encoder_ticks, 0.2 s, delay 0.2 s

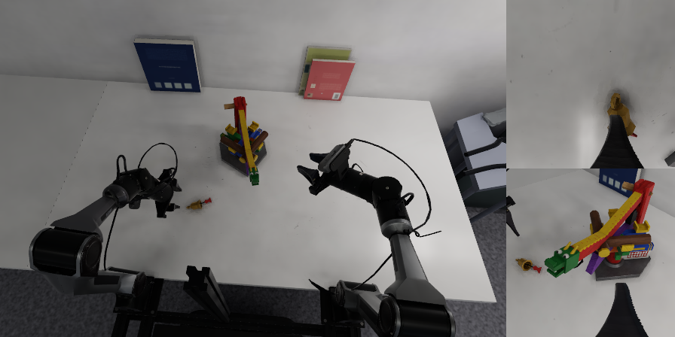R joints -5 66 -47 69 50 -91, 300 -160 271, 59 69 -43, 77 -64 3, 46. L joints -5 82 -40 -21 39 -80, 266 225 79, 24 -25 -94, 97 1 24, 49. Camera -125 -22 948, 51 1 -86, 5 -100 2
1996,2798,1518,2837,2622,1008,46,1992,2980,1591,1811,2487,1142,49

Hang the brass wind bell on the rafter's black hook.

1970,2783,1547,2898,2644,942,46,2033,3041,1540,1691,2595,1092,49
